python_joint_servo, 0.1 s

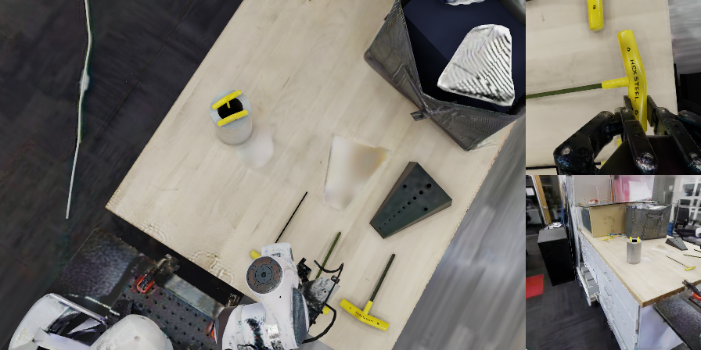R joints 76 -33 -123 -152 -98 146 -42, 310 -232 56, 3 -24 -97, -99 14 -7, 22. Camera 280 -167 1435, 17 11 -98, 52 -86 -1
arm.servo_j([1.330, -0.581, -2.140, -2.651, -1.704, 2.553, -0.737])
arm.gripper.move(0.022)

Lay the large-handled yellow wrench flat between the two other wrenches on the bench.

arm.servo_j([1.400, -0.690, -2.197, -2.601, -1.736, 2.499, -0.736])
arm.gripper.move(0.000)
